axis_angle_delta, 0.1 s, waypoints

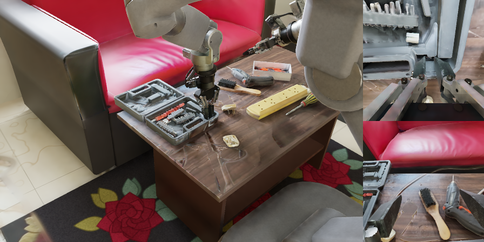R 423 -209 190, 81 13 -58, 16 -99 1, 88. L 377 28 19, -11 -2 -99, 1 -100 2, 15. Camera -305 683 705, 63 -50 -59, -62 -79 0

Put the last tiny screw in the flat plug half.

left position: -0.2 0.0 -0.5; rotation: 0.09 0.56 -0.82 0.2; gripper: 1.6
